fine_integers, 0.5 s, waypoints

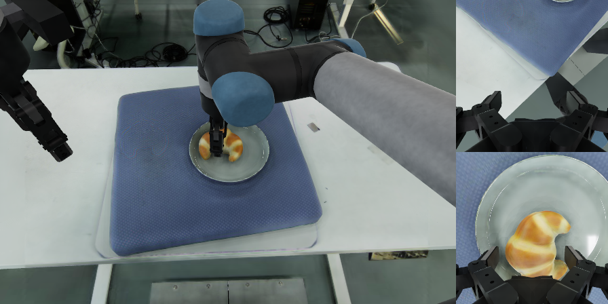R 483 12 82, 0 0 -100, -99 12 0, 85. L 320 245 301, -1 -1 -100, -69 -72 1, 85. Camera 70 9 613, 57 -2 -82, -2 -100 1
48309,1190,8200,20828,-23501,-29,8493,31971,24509,30100,29041,-11714,-133,8493

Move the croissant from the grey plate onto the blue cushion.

48472,1161,7687,20744,-23579,-23,5500,31966,24512,30088,29041,-11714,-138,8493
